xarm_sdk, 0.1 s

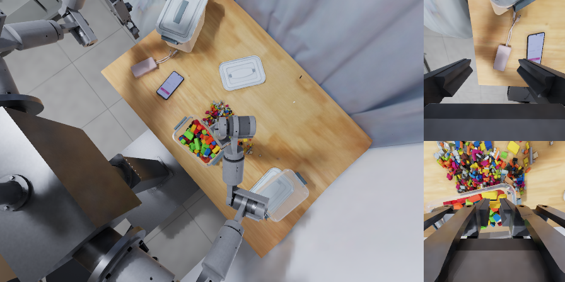R 369 -148 180, 0 1 -100, -10 -99 -1, 17. L 396 491 261, -1 4 -100, 2 -100 -4, 74. Camera 263 -215 1100, 9 9 -99, 75 -66 1
right.set_servo_cartesian([369.3, -147.9, 179.5, -179.5, -0.2, -6.0])
right.set_gripper_position(190)
left.set_servo_cartesian([395.6, 491.4, 260.7, -177.6, 0.3, 1.3])
left.set_gripper_position(850)

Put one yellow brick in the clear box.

right.set_servo_cartesian([308.1, -126.3, 175.4, -179.5, -0.2, 0.5])
right.set_gripper_position(28)
